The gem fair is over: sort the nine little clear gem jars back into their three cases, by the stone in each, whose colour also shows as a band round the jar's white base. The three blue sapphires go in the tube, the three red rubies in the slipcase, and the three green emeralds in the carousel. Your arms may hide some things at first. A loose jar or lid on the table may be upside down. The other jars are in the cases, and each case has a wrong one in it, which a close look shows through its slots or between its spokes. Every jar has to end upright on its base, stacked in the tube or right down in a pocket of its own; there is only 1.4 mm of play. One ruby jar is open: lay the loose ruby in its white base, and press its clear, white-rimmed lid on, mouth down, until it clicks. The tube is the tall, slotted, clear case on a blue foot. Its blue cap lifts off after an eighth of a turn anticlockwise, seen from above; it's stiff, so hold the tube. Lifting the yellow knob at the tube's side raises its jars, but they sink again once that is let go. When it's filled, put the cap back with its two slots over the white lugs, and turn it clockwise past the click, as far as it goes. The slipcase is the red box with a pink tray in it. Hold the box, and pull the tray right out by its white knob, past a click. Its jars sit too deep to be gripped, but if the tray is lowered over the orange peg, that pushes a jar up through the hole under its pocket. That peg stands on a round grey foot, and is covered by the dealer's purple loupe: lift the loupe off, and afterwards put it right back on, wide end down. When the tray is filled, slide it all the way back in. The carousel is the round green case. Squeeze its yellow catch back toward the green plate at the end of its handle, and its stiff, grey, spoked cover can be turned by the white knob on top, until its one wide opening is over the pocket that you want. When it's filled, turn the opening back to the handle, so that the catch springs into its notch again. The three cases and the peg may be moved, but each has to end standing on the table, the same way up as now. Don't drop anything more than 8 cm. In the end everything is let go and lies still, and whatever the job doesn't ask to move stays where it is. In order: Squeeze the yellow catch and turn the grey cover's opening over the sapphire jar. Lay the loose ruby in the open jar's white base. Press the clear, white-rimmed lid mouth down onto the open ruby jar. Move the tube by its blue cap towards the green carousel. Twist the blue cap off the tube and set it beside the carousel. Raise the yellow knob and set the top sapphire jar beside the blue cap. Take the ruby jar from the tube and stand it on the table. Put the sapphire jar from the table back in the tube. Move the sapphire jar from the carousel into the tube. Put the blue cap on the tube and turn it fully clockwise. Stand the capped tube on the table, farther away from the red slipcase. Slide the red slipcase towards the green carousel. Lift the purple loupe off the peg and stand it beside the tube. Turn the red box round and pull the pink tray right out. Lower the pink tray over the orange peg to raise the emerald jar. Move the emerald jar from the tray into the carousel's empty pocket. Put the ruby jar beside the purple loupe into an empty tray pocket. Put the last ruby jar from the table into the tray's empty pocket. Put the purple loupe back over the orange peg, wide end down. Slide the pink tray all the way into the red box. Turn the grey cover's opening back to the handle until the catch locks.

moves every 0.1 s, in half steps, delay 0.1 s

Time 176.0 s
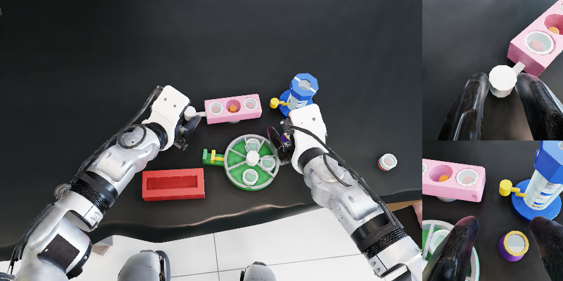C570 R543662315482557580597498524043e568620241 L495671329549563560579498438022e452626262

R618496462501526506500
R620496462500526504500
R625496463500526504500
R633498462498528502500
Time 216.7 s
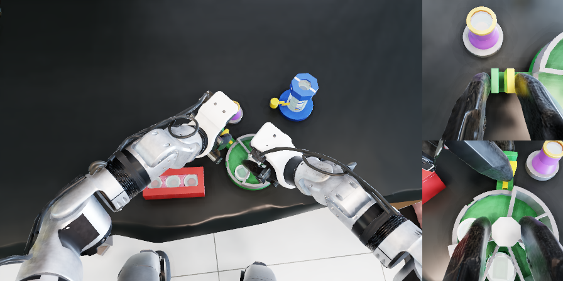C570 R522665303450568553572498569022e567617247 L510672318541581541572498431019e460621269

R502500496496560500490 L493500493500486500490
R503500494496558500490 L493500493500488500490
R501500494496554500490 L493500495500488500490
R501500494496552500490 L495500495500488500490
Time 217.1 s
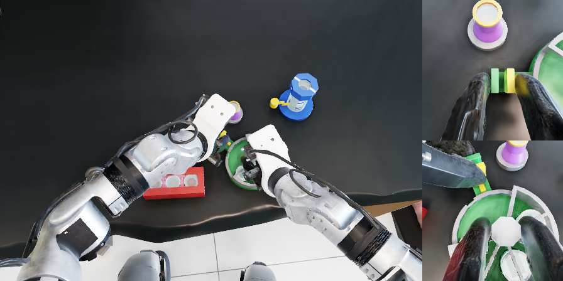C570 R522665304474569568593498538022e564623245 L509672317538581543577498436019e459622268

R501500494496544500490 L496500496500490500490
R501500492498538502490 L496500496500490500490
R497500492498522502490 L496500498500494500490
R495500493498508502490
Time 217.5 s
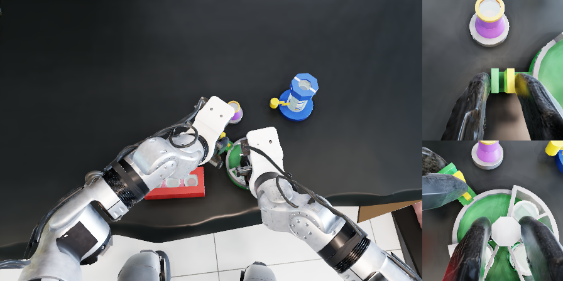C570 R522665304491569572599498514022e560627244 L509672316536582545579498439019e459623267

R493500493 L496500500500498498526
R493500493 L496500500500498500526
R493500493 L496500502500498500520
R493500495
